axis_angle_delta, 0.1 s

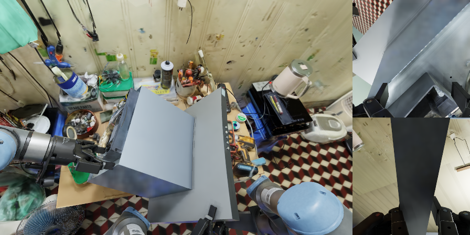R 102 -15 386, 85 -48 22, 30 79 54, 38. L 305 288 399, -11 -81 -58, 74 33 -59, 88. Camera 122 165 979, 46 -16 -87, -17 -98 9

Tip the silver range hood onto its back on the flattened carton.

right position: 0.9 -0.7 0.8; rotation: 0.06 0.71 0.71 1.3; gripper: 0.0
left position: 0.4 -0.5 0.7; rotation: 0.03 0.96 0.28 1.8; gripper: 8.7
